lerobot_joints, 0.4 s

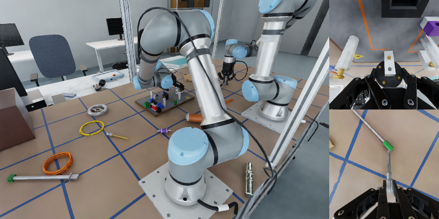R joints 58 -87 132 -137 -92 32, 403 -485 54, -3 -4 -100, -90 -43 5, 18. L joints -108 -130 -98 -23 49 243, 569 -141 61, 3 -71 -70, 100 3 1, 70. Camera -235 641 579, 66 -52 -54, -63 -78 -1
{"right_j1.pos": 57.7, "right_j2.pos": -87.1, "right_j3.pos": 132.3, "right_j4.pos": -136.6, "right_j5.pos": -92.3, "right_j6.pos": 32.3, "right_grip.pos": 21, "left_j1.pos": -108.0, "left_j2.pos": -129.9, "left_j3.pos": -97.6, "left_j4.pos": -23.2, "left_j5.pos": 48.5, "left_j6.pos": 242.8, "left_grip.pos": 80}

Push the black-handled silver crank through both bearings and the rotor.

{"right_j1.pos": 65.1, "right_j2.pos": -85.0, "right_j3.pos": 131.1, "right_j4.pos": -145.3, "right_j5.pos": -91.0, "right_j6.pos": -0.7, "right_grip.pos": 0, "left_j1.pos": -108.0, "left_j2.pos": -129.9, "left_j3.pos": -97.6, "left_j4.pos": -23.2, "left_j5.pos": 48.5, "left_j6.pos": 242.8, "left_grip.pos": 35}
